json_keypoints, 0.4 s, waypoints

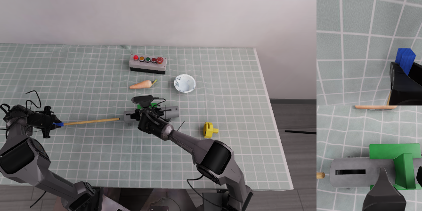R 358 61 97, 54 7 -84, 13 -99 0, 47. L 306 483 51, 19 -18 -97, 98 12 17, 16. Camera 7 4 917, 42 0 -91, 2 -100 0
{"right": {"points": [294.0, 52.0, 198.3, 353.8, 94.2, 97.4, 362.6, 27.6, 97.2]}, "left": {"points": [283.1, 504.6, 167.0, 323.0, 485.0, 54.2, 288.1, 480.6, 48.2]}}

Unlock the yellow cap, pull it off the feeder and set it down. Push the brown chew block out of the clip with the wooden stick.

{"right": {"points": [300.9, 50.6, 192.0, 360.9, 93.5, 91.3, 370.2, 25.6, 91.3]}, "left": {"points": [286.0, 490.6, 165.6, 319.1, 469.7, 51.8, 299.6, 467.0, 48.3]}}
